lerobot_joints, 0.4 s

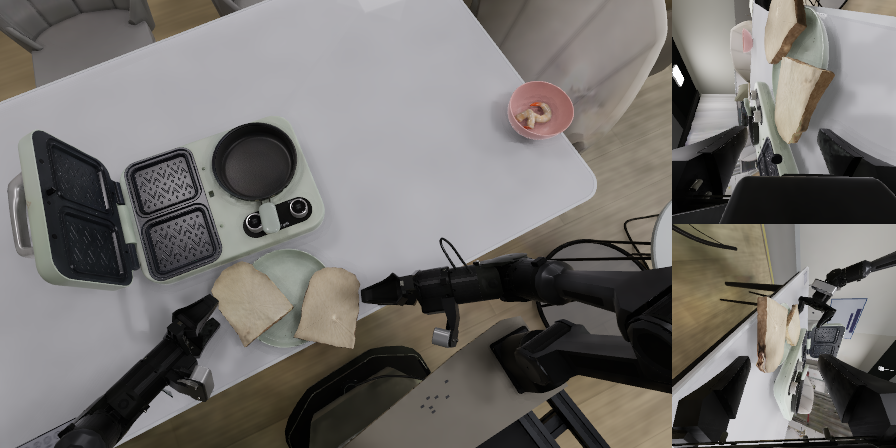R joints 4 85 -11 -73 -60 -70, 200 -100 87, 34 85 -40, 16 36 92, 83. L joints 12 108 -32 84 -63 68, 308 164 70, 39 -82 -42, -21 36 -91, 83. Camera 156 4 775, 27 -14 -95, -47 -88 0
{"right_j1.pos": 4.0, "right_j2.pos": 84.7, "right_j3.pos": -10.6, "right_j4.pos": -73.0, "right_j5.pos": -60.0, "right_j6.pos": -69.9, "right_grip.pos": 100, "left_j1.pos": 11.5, "left_j2.pos": 107.9, "left_j3.pos": -31.9, "left_j4.pos": 83.9, "left_j5.pos": -63.0, "left_j6.pos": 67.6, "left_grip.pos": 100}

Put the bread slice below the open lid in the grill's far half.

{"right_j1.pos": 4.0, "right_j2.pos": 84.7, "right_j3.pos": -10.6, "right_j4.pos": -73.0, "right_j5.pos": -60.0, "right_j6.pos": -69.9, "right_grip.pos": 100, "left_j1.pos": 3.2, "left_j2.pos": 111.5, "left_j3.pos": -34.4, "left_j4.pos": 75.2, "left_j5.pos": -59.8, "left_j6.pos": 69.8, "left_grip.pos": 100}
